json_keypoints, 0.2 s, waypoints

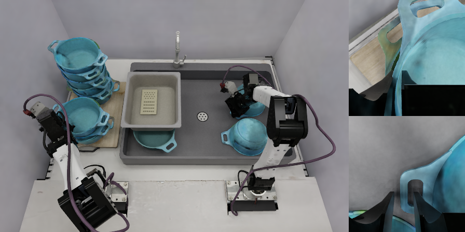R 362 -291 31, 27 28 -92, 71 -70 0, 23. L 235 474 146, 64 53 -56, 73 -65 21, 9. Camera -190 30 975, 50 -2 -87, -1 -100 2
{"right": {"points": [329.7, -323.9, 141.5, 347.1, -275.7, 30.9, 377.7, -305.9, 30.9]}, "left": {"points": [158.1, 410.3, 213.1, 245.2, 464.4, 149.0, 223.8, 483.4, 142.7]}}

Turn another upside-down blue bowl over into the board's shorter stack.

{"right": {"points": [329.7, -323.9, 132.7, 344.7, -276.2, 21.6, 374.5, -305.5, 20.9]}, "left": {"points": [159.8, 411.7, 208.2, 243.7, 468.2, 142.9, 229.3, 481.4, 138.8]}}
